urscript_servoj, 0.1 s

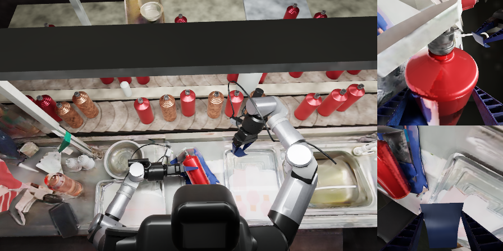R joints -90 -55 84 -56 -122 92 -98, 397 -220 178, -29 28 -92, 39 -84 -37, 60. L joints -17 30 -22 -85 107 58 103, 340 -6 89, 17 -95 -26, -17 -29 94, 96. Camera 28 -1 1258, 42 1 -91, -2 -100 -2
servoj([-1.5752, -0.9557, 1.4610, -0.9692, -2.1294, 1.6064, -1.7037]) # right
rq_move(107) # right
servoj([-0.2959, 0.5180, -0.3810, -1.4773, 1.8699, 1.0152, 1.8061]) # left
rq_move(18) # left

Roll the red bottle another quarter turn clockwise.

rq_move(207) # right
servoj([-0.3029, 0.5123, -0.3885, -1.4697, 1.8701, 1.0186, 1.8041]) # left
rq_move(120) # left
